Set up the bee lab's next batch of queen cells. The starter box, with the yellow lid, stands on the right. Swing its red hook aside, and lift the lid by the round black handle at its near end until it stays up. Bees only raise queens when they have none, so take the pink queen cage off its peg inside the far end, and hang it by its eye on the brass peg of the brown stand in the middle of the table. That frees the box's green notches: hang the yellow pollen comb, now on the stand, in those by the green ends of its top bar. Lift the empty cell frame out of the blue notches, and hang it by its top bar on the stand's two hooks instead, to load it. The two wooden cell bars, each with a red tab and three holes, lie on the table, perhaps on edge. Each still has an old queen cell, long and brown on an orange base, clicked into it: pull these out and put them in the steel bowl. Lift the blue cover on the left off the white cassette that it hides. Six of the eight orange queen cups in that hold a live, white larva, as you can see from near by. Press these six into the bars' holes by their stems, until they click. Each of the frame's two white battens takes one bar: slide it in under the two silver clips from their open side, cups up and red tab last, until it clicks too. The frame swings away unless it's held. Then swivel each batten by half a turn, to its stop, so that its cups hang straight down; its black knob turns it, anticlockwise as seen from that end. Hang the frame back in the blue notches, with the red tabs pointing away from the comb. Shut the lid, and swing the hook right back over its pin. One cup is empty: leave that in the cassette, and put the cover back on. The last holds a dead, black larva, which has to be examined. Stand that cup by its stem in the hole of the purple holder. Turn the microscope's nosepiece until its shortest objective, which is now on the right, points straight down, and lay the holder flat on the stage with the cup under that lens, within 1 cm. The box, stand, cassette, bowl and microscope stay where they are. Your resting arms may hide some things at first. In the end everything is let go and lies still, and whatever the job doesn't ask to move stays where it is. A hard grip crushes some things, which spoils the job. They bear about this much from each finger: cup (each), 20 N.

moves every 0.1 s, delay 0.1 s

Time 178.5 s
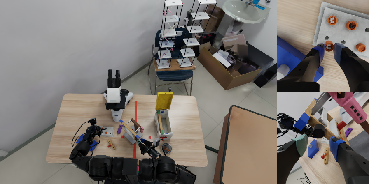C558 R494787335427500569549571551035e563751270 L414819358492596527597502524014e410747295

L529498484501495499500
L528500484500494499500
L528499484501491499500
L527501484500493499500e538537471
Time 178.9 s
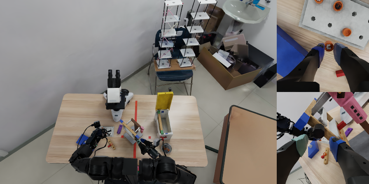C558 R494787335427500569549571551035e563751270 L424818351488595528594502533014e411750290

L525503482499492496500e541531473
L519501486499493498500
L518501488499494498500
L515501490500495499500
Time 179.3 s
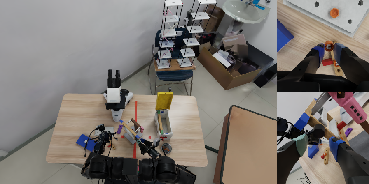C558 R494787335427500569549571551035e563751270 L433818346487596526591501541014e425761281

L511500492500496499500
L508500494
L503503497
L501506497e518505495
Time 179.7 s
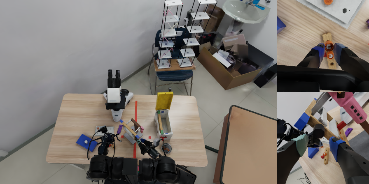C558 R494787335427500569549571551035e563751270 L438819343487596525590500544014e432764278

L501507497499498500500e522506495
L503508495499497499500
L502508496
L501506497
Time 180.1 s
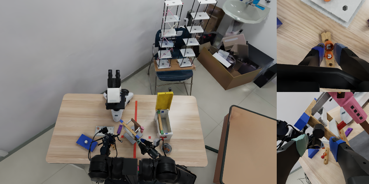C558 R494787335427500569549571551035e563751270 L439821342486596525589500546014e437766276

L500503498e512502498
Le511502499
L500501498
L498501498
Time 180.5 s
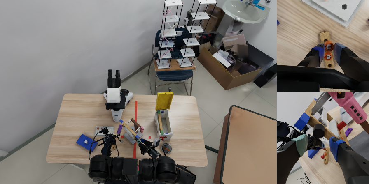C558 R494787335427500569549571551035e563751270 L439822342486596526589500546014e441766276

L498501498
L499501499
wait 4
L499501501
L499503503
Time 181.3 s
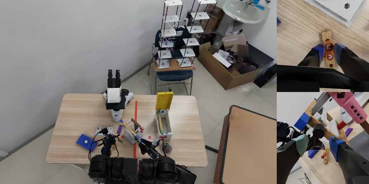C558 R494787335427500569549571551035e563751270 L439822342486596525589501546014e441766276

L498504503
L498504503e511501502
L500505502e513502501
L502506501
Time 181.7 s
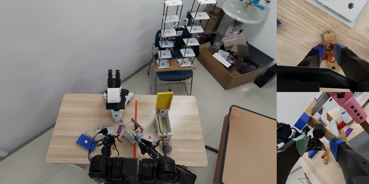C558 R494787335427500569549571551035e563751270 L438824342486596524589501546014e442766276

L500505502
L500506501
L500503501
L500502501
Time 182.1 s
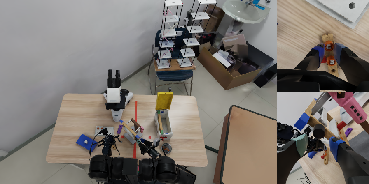C558 R494787335427500569549571551035e563751270 L438826342486596524589501546014e444767276

L500498499
L500494498
L500494500
L500497500
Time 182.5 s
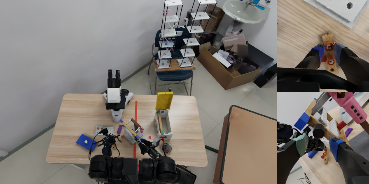C558 R494787335427500569549571551035e563751270 L438825342487596525589500546014e444767276

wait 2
L499501501
L499503502
L500504502
L501504502
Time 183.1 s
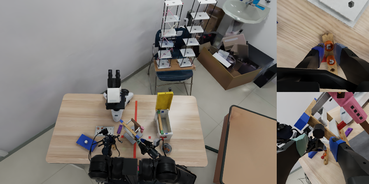C558 R494787335427500569549571551035e563751270 L438826341486596524589501547014e444767276

L501502503
L501502502
L501501501500500499514
L501501500500500499507
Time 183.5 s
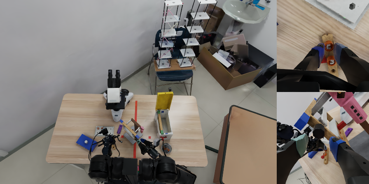C558 R494787335427500569549571551035e563751270 L438826342486596524589501547016e444767276

hold
hold
hold
hold
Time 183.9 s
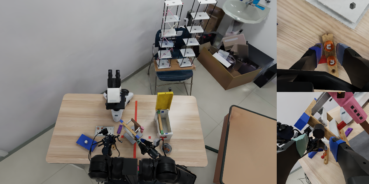C558 R494787335427500569549571551035e563751270 L438826342486596524589501546022e444767276

hold
L500496499
L499492498
L499483499
L498479499
L488482512501504501505e495500507
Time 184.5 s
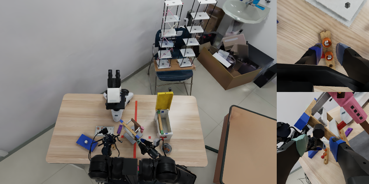C558 R494787335427500569549571551035e563751270 L439822342488596524588499547022e443767276

L479489522502509501505e490500517
L477492523502507501500
L476494521501505501500
L475496523500505500500
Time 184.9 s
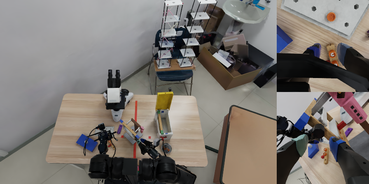C558 R494787335427500569549571551035e563751270 L432818349489596527593500538026e440766281

L475496521500503501500
L475498522500503501500
L477501520499504500500
L476500519
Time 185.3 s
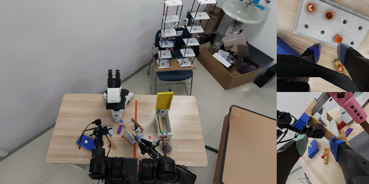C558 R494787335427500569549571551035e563751270 L423817357491596527595500532026e435764290

L483500513499501501500
L488502510499503500500
L490504510500504500500
L490504509500503501500
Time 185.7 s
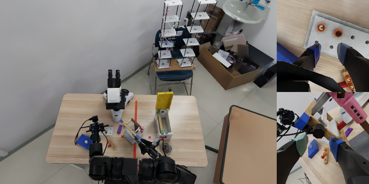C558 R494787335427500569549571551035e563751270 L417818363492596527596500528026e432762297

L493504506499503501500
L494503505499503501500
L494502505500503501500
L494502505
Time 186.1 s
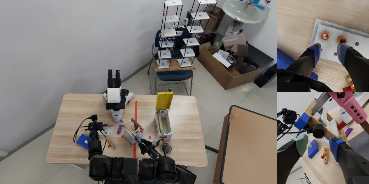C558 R494787335427500569549571551035e563751270 L415820366493596527597500524026e431760300

L493502505500502500500
L494501504
L496500502
hold
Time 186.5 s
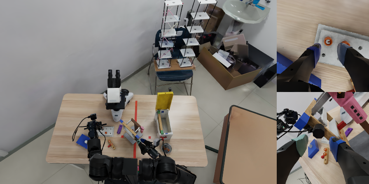C558 R494787335427500569549571551035e563751270 L413821367494596527597500522026e430759302

hold
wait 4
L500507500
L501515500
L502515498499501500500
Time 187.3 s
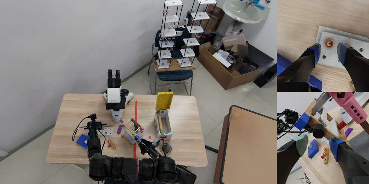C558 R494787335427500569549571551035e563751270 L412822368493596528597500522026e430758303

L503512498
L501506500
L501502500
L501500500499500501495
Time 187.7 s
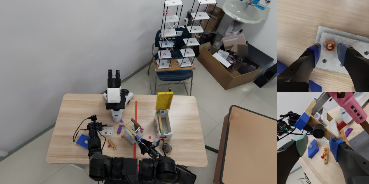C558 R494787335427500569549571551035e563751270 L412826367494596527598500522026e430758304

L501500500499500501495
L501500501500500500490
L501501500500500500490
L501501499499500500491
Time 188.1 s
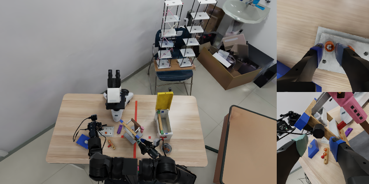C558 R494787335427500569549571551035e563751270 L413826368493596527598500522017e430758305

L501500499500500500493
L500500500500500500495
L500500501500500500495
L499497499500500500505
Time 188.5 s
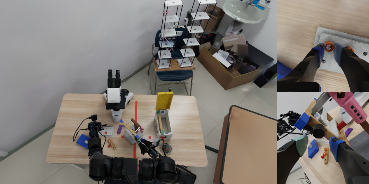C558 R494787335427500569549571551035e563751270 L413826368493596527598501522014e430758305

L499493497
L502483495
L506477491
L513480484
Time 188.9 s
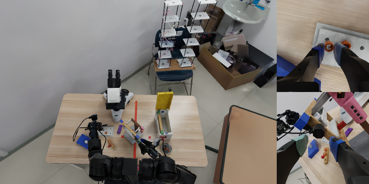C558 R494787335427500569549571551035e563751270 L414821366493596526598501521014e430759301

L519486477
L518493477
L520494479
L522494477
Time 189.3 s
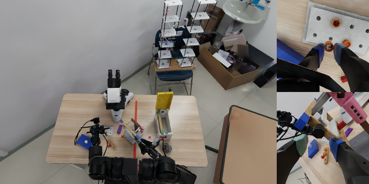C558 R494787335427500569549571551035e563751270 L420816358493596527598501521014e432763291

L522496477
L522497477
L524497476
L524499478
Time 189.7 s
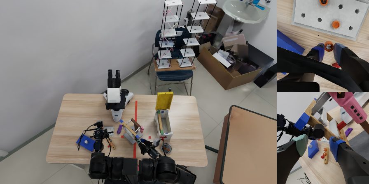C558 R494787335427500569549571551035e563751270 L429815349493596528598501522014e434765281

L523500478e502499479
L525501476e503498477
L522502478
L518504481
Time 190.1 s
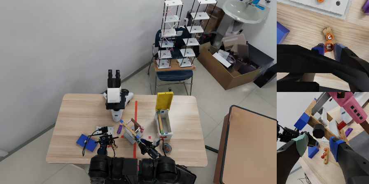C558 R494787335427500569549571551035e563751270 L438815340493596527598501522014e437765272

L515505484
L516507484
L512505488
L509504490
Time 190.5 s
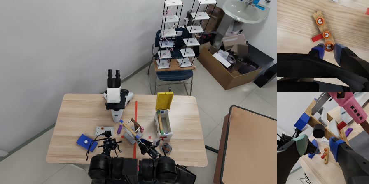C558 R494787335427500569549571551035e563751270 L444817334494596527598500522015e440764267

L505505494
L504507496
L502508497
L502508496
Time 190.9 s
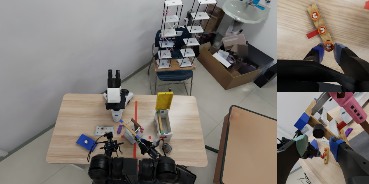C558 R494787335427500569549571551035e563751270 L446819332494596528598500521015e441764265

L502508497
L503508497
L502505497
L501502498
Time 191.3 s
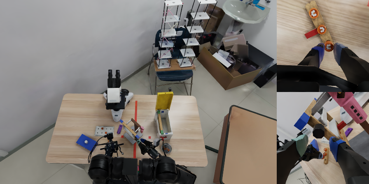C558 R494787335427500569549571551035e563751270 L447822331493596528598501522015e442764264

hold
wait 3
L500502500
L500504502
L500505502
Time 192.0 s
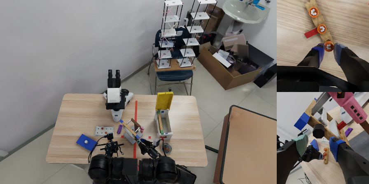C558 R494787335427500569549571551035e563751270 L446823331493596527598501522015e442764264

L501505502
L501505502
L500505502
L500506501
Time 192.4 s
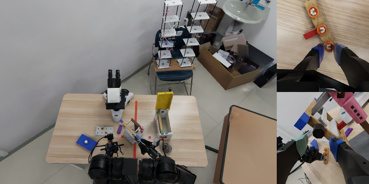C558 R494787335427500569549571551035e563751270 L446825331493596527598501521015e442764265

L500506501
L500504501
L500503500
L501499498499500500500
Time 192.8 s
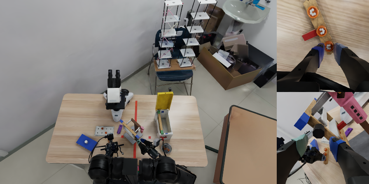C558 R494787335427500569549571551035e563751270 L446826331493596528598501521014e442764265

L501495497
L500495499e494499501
L500497500e494500501
hold
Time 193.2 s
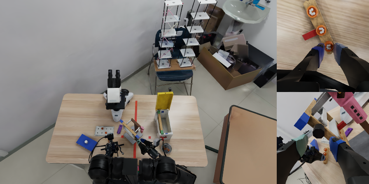C558 R494787335427500569549571551035e563751270 L447825331493596527598501521014e441764265

hold
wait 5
L500502501
L500504502
L500505501
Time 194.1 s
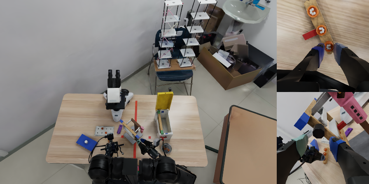C558 R494787335427500569549571551035e563751270 L447825331493596527598501521014e441764265

L500504502
L500503502
L500503501
L500503500500500500514
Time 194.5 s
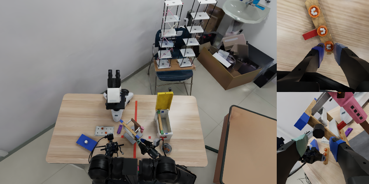C558 R494787335427500569549571551035e563751270 L446826331493596527598501522014e441764265

L500503500500500500512
L500501501500500500507
L501499502
hold
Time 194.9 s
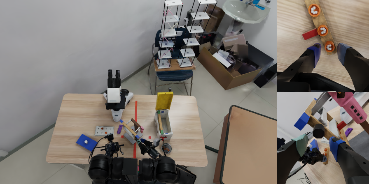C558 R494787335427500569549571551035e563751270 L446827331493596527598502522026e441764265

hold
L500495500
L500491499499501500500
L500484498
L498479499
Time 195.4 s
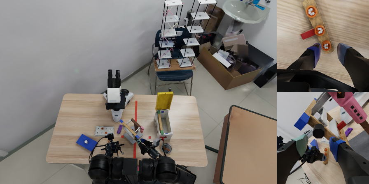C558 R494787335427500569549571551035e563751270 L447824331494596526598500521026e440764265

L497486500505507499500
L495496499509513498500
L493503494509516497500
L493502496510516497500
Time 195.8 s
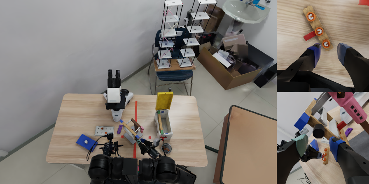C558 R494787335427500569549571551035e563751270 L447820332501594535600496508026e436762262

L493501497509516498500
L494502496509516498500
L493502497509516497500
L493503496508516497500
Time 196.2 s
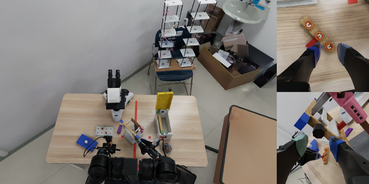C558 R494787335427500569549571551035e563751270 L446819332516587547598492482026e429758257

L492502497509516498500
L493502497509516498500
L493503497509516498500
L492503499509517498500
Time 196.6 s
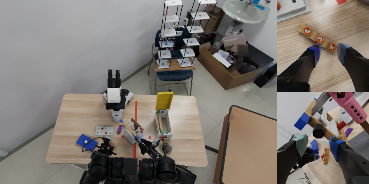C558 R494787335427500569549571551035e563751270 L445819332533578554591491459026e422754257

L491504498509517498500
L491504499509516498500
L490506498508516498500
L490507498508514498500
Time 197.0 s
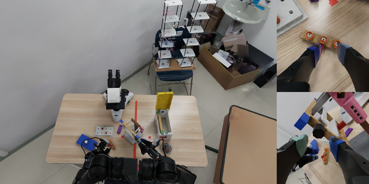C558 R494787335427500569549571551035e563751270 L442820332549567555578494437026e416752261

L491506498505509499500
L493505498503508499500e487494517
L493504498504509499500e486494519
L490506499505509500500
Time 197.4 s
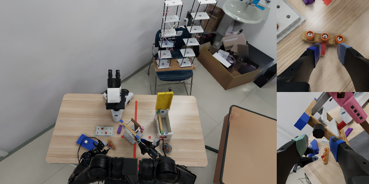C558 R494787335427500569549571551035e563751270 L440821332560560552567497426026e412751267

L491506498504508500500
L493504499502504500500
L496503499
L499502499
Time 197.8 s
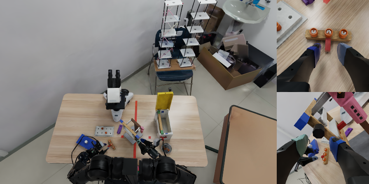C558 R494787335427500569549571551035e563751270 L437822332565557551561501421026e411751272

hold
hold
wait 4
R493501506
R486501513499500499500
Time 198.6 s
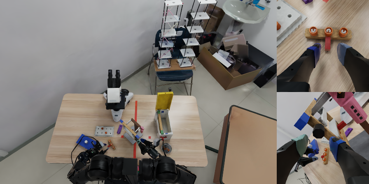C558 R494787335427500569549571551035e562751271 L437823332565557550561501421026e411751272

R486500514
R490499510
R495501505
R498502502 Le496496502
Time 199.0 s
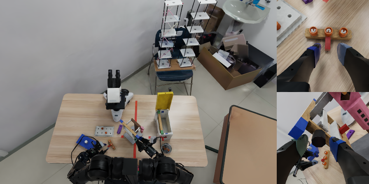C558 R489787339427501569549571551035e560753272 L437823332565557550561501421026e411751272

R500502501500500499474 Le496496502
R499501500500500500474
R500501500500500500486
R499500500500500500490
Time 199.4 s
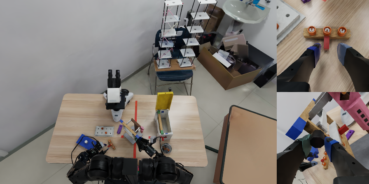C558 R489787340427501569549571550020e559754273 L437823331565558549560501420026e410750273

R500500501500500500489
R500500500500500500489
L503507502500502500500
L507514505500503500500
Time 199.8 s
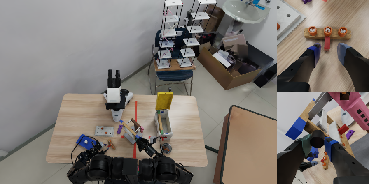C558 R489787340427501569549571550020e559754273 L437823331565557550560501420026e410750274

L507515505500503500500
L505512503500503500500
L502507502
L501502501
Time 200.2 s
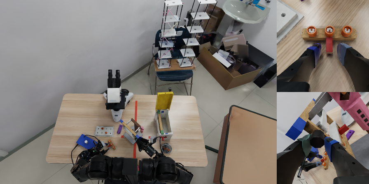C558 R489787340427501569549571550020e559754273 L439828333567557548557501418026e413754278

L501501499499500500474
L501501499499500500474
L501501499500500500487
L501501498500501500492
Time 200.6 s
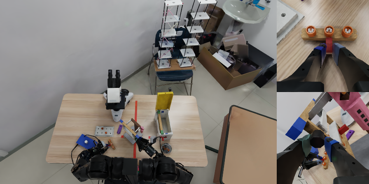C558 R489787340427501569549571550020e559754273 L439828334567557548557501418009e413754279

L501500499500500500492
L501501499499500500492
L500492500
L499485499
L506474501500498500492
